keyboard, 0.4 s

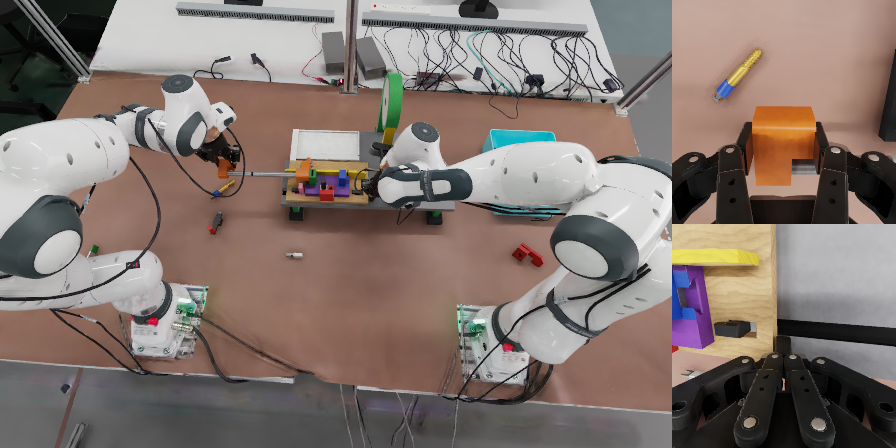R 123 967 525, -26 97 1, 97 26 -3, 1. L -347 913 615, 2 100 5, 100 -2 -2, 45. Camera 1113, 1 91 41, 100 -1 0

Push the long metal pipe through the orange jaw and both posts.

R> x1 L> d6 r2 x41
